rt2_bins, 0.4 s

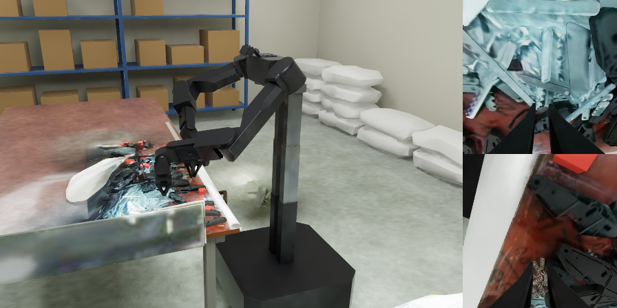R 458 -52 42, 7 3 -100, 90 42 7, 15. L 620 98 43, -1 -9 -100, -12 -99 9, 14. Base. Camera 855 1685 796, -30 -89 -34, -95 32 0

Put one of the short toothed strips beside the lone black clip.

0 129 129 127 128 128 128 217 129 127 127 129 128 128 217 128 128 128
